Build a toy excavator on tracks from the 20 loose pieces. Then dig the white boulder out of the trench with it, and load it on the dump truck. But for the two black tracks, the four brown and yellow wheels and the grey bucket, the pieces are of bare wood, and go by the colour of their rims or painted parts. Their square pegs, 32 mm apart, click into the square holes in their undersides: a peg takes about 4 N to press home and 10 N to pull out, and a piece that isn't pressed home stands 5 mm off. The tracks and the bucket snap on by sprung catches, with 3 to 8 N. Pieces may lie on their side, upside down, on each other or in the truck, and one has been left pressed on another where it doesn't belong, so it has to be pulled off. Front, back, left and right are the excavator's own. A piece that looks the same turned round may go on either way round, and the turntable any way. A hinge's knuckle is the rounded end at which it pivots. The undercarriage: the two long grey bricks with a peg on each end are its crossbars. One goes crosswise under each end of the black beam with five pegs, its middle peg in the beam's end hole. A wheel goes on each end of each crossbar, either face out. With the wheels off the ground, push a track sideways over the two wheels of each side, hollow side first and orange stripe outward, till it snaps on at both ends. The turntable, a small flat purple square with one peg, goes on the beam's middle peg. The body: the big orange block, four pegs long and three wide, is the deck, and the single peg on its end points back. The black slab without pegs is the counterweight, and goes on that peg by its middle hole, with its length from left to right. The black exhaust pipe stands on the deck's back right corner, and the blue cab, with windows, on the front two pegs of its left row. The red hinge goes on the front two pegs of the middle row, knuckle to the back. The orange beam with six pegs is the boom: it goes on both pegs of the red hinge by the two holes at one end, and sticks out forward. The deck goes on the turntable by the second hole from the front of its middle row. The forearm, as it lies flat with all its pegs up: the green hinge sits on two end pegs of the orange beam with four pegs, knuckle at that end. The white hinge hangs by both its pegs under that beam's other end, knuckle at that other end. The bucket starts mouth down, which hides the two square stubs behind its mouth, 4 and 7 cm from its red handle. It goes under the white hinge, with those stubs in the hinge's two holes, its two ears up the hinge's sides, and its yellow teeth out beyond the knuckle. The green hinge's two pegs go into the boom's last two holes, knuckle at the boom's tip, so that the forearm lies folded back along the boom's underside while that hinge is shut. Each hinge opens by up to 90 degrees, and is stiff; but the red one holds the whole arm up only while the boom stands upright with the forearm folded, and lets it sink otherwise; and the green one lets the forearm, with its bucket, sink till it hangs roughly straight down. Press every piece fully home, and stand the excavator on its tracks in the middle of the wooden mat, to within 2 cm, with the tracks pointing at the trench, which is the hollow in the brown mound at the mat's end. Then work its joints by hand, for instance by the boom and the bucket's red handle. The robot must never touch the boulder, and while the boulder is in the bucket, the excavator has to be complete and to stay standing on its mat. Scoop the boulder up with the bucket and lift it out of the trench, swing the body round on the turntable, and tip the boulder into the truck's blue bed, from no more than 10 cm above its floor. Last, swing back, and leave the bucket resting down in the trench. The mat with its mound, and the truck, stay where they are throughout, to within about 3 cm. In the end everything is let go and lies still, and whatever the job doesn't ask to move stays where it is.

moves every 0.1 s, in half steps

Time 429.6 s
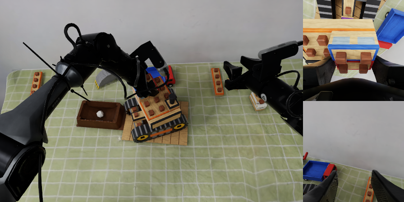C557 R551618356467531589594501534045 L494634350545587520460500592063

R433546507508452483500
R434550500507450486500
R433554489506450489500
R434556482502450490500
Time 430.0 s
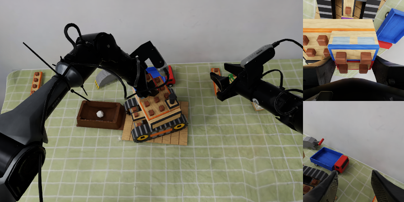C557 R541629356448534578581491558045 L494634350545587520460500592063

R438558471499448494500
R439560464498448496500
R444560456495448498500
R446558450494448501500
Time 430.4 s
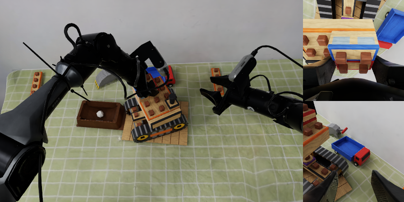C557 R534639350431539561562489577045 L494634350545587520460500592063

R453552447491452504500
R460544448492458506500
R467536453492464506500
R476520467494474507500
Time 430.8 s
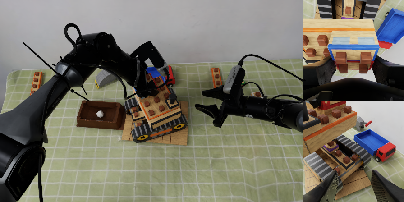C557 R529647343420542544546494589045 L494634350545587520460500592063

R479514470494478507500
R480512472494482507500
R481512474494482507500
R484510475494484507500
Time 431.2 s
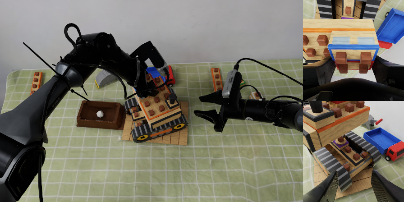C557 R528649340417542537538496592045 L494634350545587520460500592063

R485510476495484509500
R485508478495486509500
R485508478495486509500
R485508478494486507500
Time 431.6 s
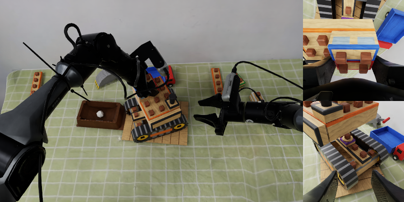C557 R527651337415542531534498594045 L494634350545587520460500592063

R485504483496488506500
R488500488496490506500
R489498492497494508500
R489496492497494508500
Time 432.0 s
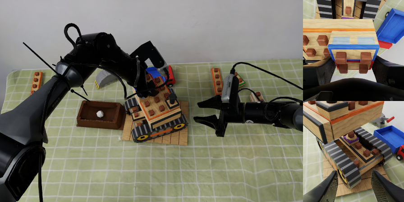C557 R527652336414542529531498595045 L494634350545587520460500592063

R489496492497496508500
R488496493497496508500
R490498493498496505500
R494498496
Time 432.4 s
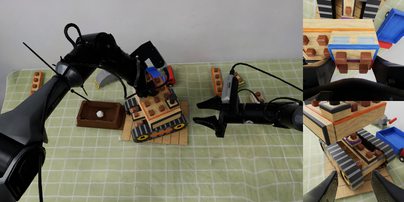C557 R526652335413541527530500596045 L494634350545587520460500592063

R495498498
hold
hold
hold
L503512501500512500490
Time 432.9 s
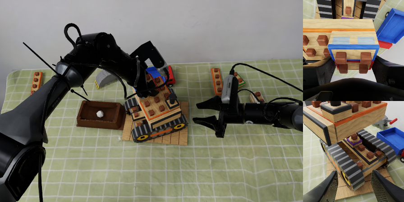C557 R526652335412540527529500596045 L494634349546587520460500592063

L506526499500524500490
L504524500500522500490
L502530499499522503490
L498528501497520504490
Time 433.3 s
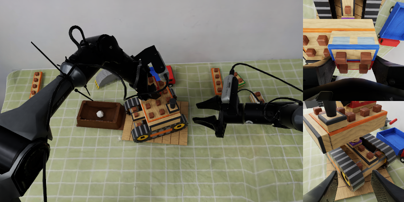C557 R526652335412540527529500596045 L496637349548586515471499596063

L498528501497520504490
L497520499498514501490
L496516500498508501490
L496516500
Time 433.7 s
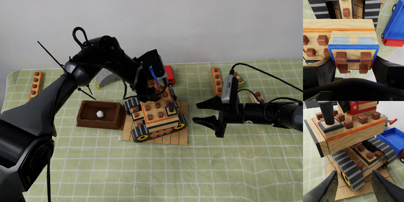C557 R526652335412540527529500596045 L496640349549586512478499597063

L494520501
L494526501
L495524503
L495518503
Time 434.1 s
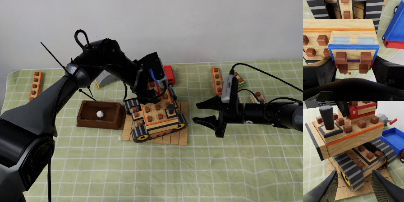C557 R526652335412540527529500596045 L496642349549587511478500598063

L495512503
L495508503
L495508503
L495508503
L495506503
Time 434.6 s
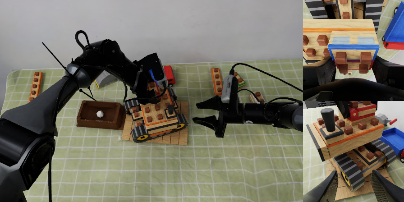C557 R526652335412540527529500596045 L496643349549587511478500598063

L496504500
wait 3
L499502498
L497502499
L497504499
L497504499
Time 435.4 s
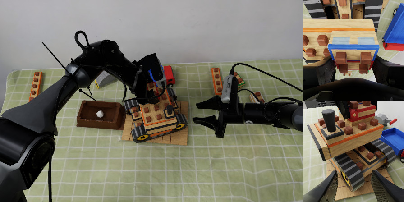C557 R526652335412540527529500596045 L495644349549587511478500598063

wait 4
L499500503
L498500505
L498502505
L499504503
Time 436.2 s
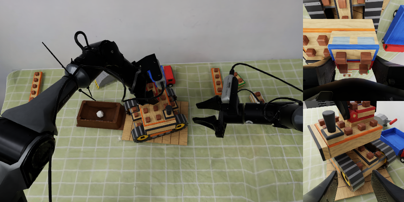C557 R526652335412540527529500596045 L495644349548587510479501598063

L501506502
L501506502
L501508502
L502508504
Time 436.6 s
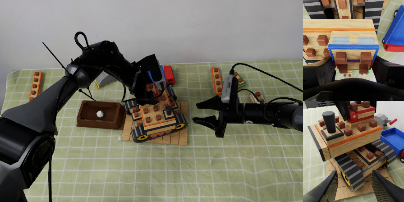C557 R526652335412540527529500596045 L495645349549587510479501598063

L501508502
L499508503
L499508503
L501508502
L500506500
L500506500
L500506500
L500506500
L501506502
L501506502
L498504501
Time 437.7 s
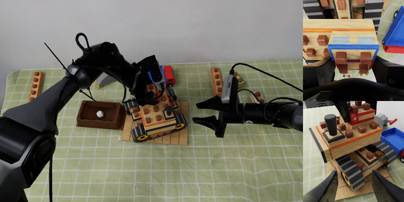C557 R526652335412540527529500596045 L495646350549587510478501598063

hold
L500494500
L500494500
L500494500
L500496500
L500496500
L500496500
L500496500
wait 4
L498504501
L496510500501502502490
L493530494496502506490
L489552490492502511490
L482570484488502512490
L475588479483504517490
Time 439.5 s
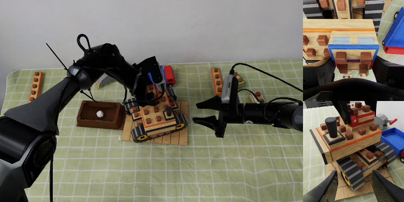C557 R526652335412540527529500596046 L495647350548587510478500598063

L477582480483504515490
L479574479484504514490
L479574479484504514490
L479574479483504515490
L490538489492502506490
L499504498500500500490
L502496499499500498490
L503486501501500497490
L502488499
L500490500
L500492500
L500492500
L500490500
L500490500
L500492500
L501492502
L501492502
L501490502
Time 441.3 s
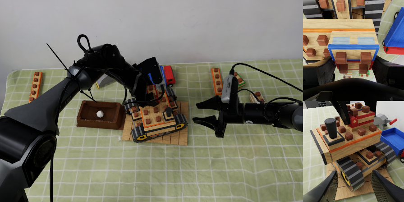C557 R526652335412540527529500596046 L495647350548587510479500598063

L501490502
L503492501500504500490
L504494500500510500490
L507494501502522499490
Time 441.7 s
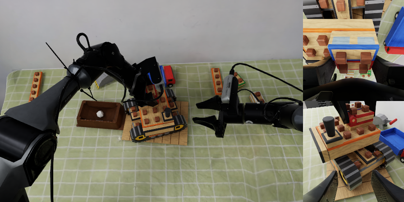C557 R526652335412540527529500596046 L494647349548587508483501599063

L509494500502532499490
L511494499501538497490
L514494496500540496490
L514496493502530495490
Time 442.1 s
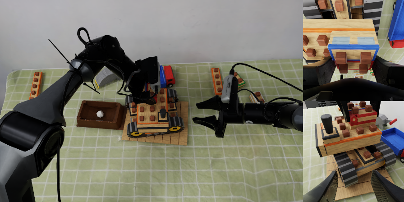C557 R526652335412540527529500596046 L495647350549587500503498600063

L512498492502518495490
L511496495500508496490
L509498496
L509498496
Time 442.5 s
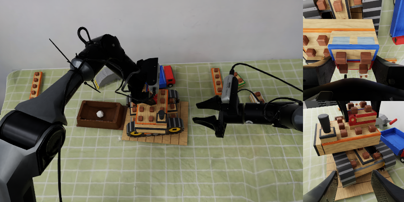C557 R526652335412540527529500596046 L495647350549587498508497600063

L510498498
L508498498
L505498497
L504498498
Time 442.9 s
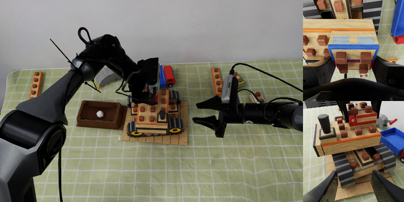C557 R526652335412540527529500596046 L496647350550586498508498600063

L504498498
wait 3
R504486494502506504500 L501498497
R505472487502510508500 L503498492500502500490
R510452473506518513500 L504498489500506500490
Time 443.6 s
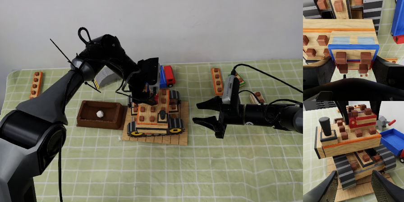C557 R526650334412538530532501595046 L496647350550586498508498600063

R514436465508524518500 L506500484500508500490
R521430459511528519500 L505502487500506500490
R523432459512530521500 L503504488
R525436455512530521500 L502506490
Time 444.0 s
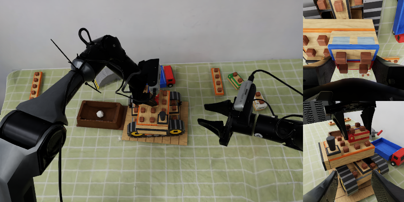C557 R529640328416529545547500588046 L496647349551586497510498599063

R525442455512530521500 L501510493
R517460470509520515500 L502508495498502501516
R508476483506510508500 L501508493499500503516
R504486494504504505500 L501508493499500503510
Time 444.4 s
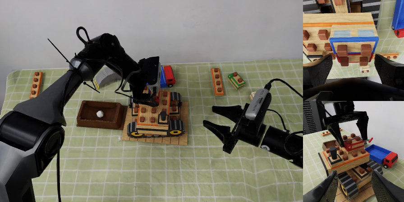C557 R532635324419522555557501582046 L498644349553584498510496599077

R502490495 L495524494496500506500
R502492495 L491536495494502507500
R501492493 L491538495495502509500
R499494494 L489532496495502509500
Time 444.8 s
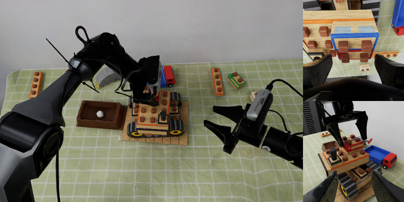C557 R532634323420521556557500582046 L498643348553584498510496599077

R498496496 L487524495494502507500
L483508497500500504500
L480496500504496503500
L475484503509494500500
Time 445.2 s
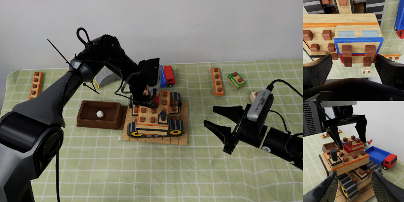C557 R532634323420520556557500582046 L497644347553585497510497599077

L471472505517490499500
L467464509513492500500
L466460512509494500500
L473464504503486505500
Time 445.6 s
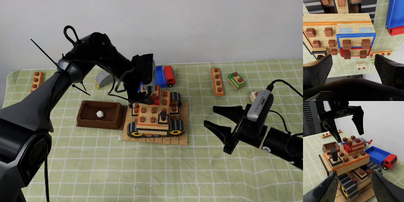C557 R532634323420520556557500582046 L494638348554584505505491599077

L481468493498476510500
L491474480493466512500
L502482466489462514500
L506490460489458514500
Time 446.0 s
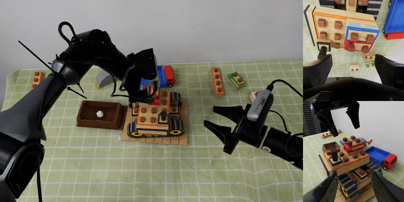C557 R532634323420520556557500582046 L493633344547587510488495599077

L504494461489454514500
L503494468494452511465
L502494471496450511465
L503496472499450507480
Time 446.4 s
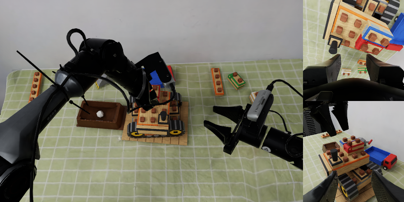C557 R532634323420520556557500582046 L495632337538591517463498593044

L501500473502450504500
L501504473504452500500
L503506472507452497500
L505508473507454492500
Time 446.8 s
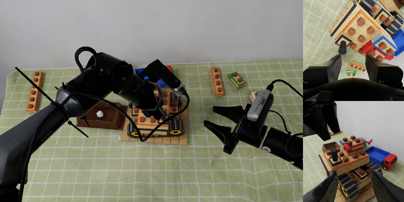C557 R532634323420520556557500582046 L496633331532591526440498580043

L506508475509460491500
L505508482507468492500
L503504488507476492500
L502502490507482492500
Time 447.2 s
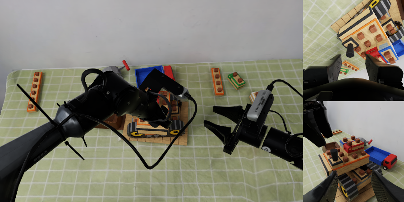C557 R532634323420520556557500582046 L498634326530589533426499568043

L502502490507486492500
L503502492508488494500
L503502492508488494500
L503502492508488494500
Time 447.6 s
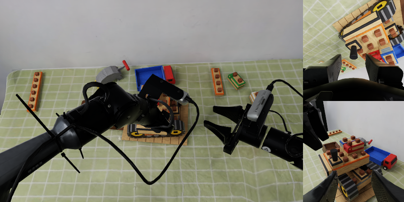C557 R532634323420520556557500582046 L498635324531588537422501562043

L501500497506492495500
L501498502505496497500
L500496504
L498498505
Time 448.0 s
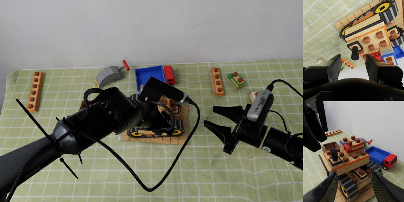C557 R532634323420520556557500582046 L499635322531587539419502559043

L498498505
L498498505
L498498505
hold
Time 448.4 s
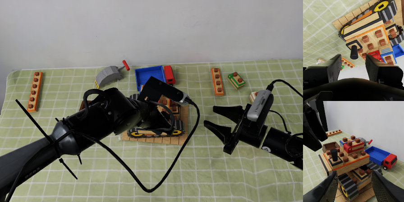C557 R532634323420520556557500582046 L498635323531586540420501559043

hold
hold
hold
L505514511
L511526519500498500500
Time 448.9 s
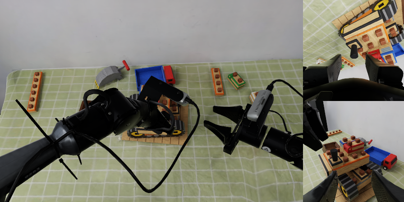C557 R532634323420520556557500582046 L499635324532586541420501560043

L513534523
L507536521
L506532517
L505530515
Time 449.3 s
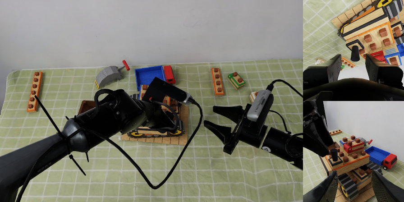C557 R532634323420520556557500582046 L501639326532585541420501560043

L504528514
L502528514
L499522512
L499522512
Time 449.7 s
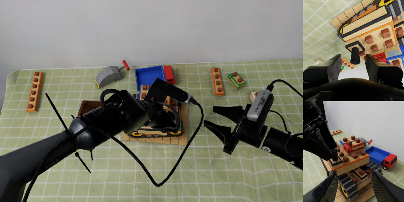C557 R532634323420520556557500582046 L502641327532585542420501560043

L501524511
L501524511
L500520509
L497516508
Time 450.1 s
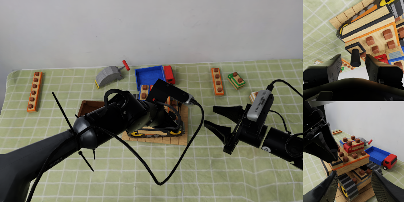C557 R532634323420520556557500582046 L503643328532585541420501560043

L496514506
L496512506
L495512504
L495512504
L497510504
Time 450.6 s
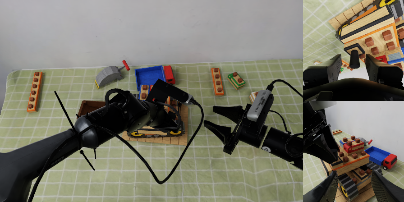C557 R532634323420520556557500582046 L502644328531586541420501559043

L497506504
hold
hold
hold
hold
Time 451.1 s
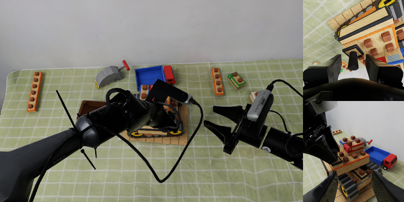C557 R532634323420520556557500582046 L502644329531586541419501559043

L502500499500500500463
L502500499500500500463
L502498499500500500478
L500500500500498500490
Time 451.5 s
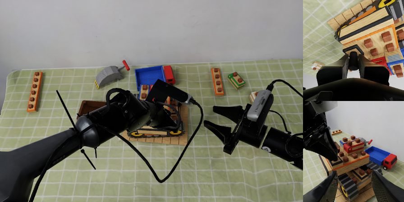C557 R532634323420520556557500582046 L502644329531586541419501559017

L500500500500498500491
L500500500500498500491
L497500499500502500490
L495500498500506500490
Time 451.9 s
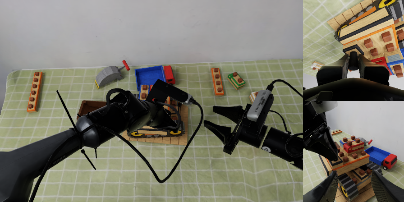C557 R532634323420520556557500582046 L502644329530586541419500559017

L494500496501514502490
L489500494501520502490
L481500493500528500490
L479500492500534500490
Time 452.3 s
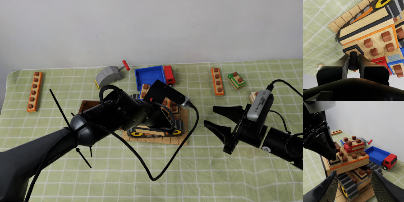C557 R532634323420520556557500582046 L501645328533586538424500565017

L477500493500536500490
L477500493502538499490
L478500495502538499490
L476500496500538500490
